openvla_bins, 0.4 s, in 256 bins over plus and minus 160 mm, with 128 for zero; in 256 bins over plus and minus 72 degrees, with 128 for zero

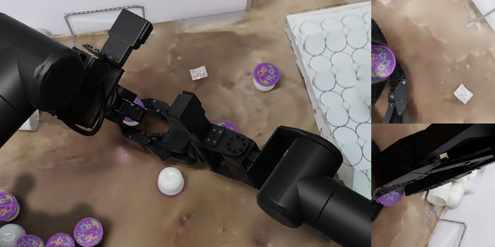R -97 -16 889, -78 -26 57, 51 -80 33, 41. L -99 -28 857, 17 9 98, 86 47 -19, 47. Camera 828, 0 -39 -92

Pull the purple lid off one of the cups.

128 128 128 128 128 128 93 114 149 114 128 128 128 103
